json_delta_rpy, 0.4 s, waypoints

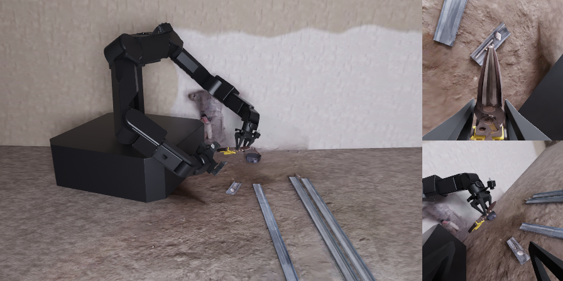R 404 -153 251, 30 95 -6, 78 -28 -56, 91. L 423 146 173, -19 -40 -90, -65 -63 42, 37. Camera 904 -1604 878, -32 88 -34, 94 34 0

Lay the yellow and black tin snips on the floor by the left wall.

{"right": {"position": {"x": -3.2, "y": -17.2, "z": -0.6}, "rotation": {"roll": -3.8, "pitch": 0.7, "yaw": -0.1}, "grip": 0.93}, "left": {"position": {"x": -15.4, "y": 59.1, "z": -36.9}, "rotation": {"roll": 11.4, "pitch": 1.4, "yaw": 4.6}, "grip": 0.00}}
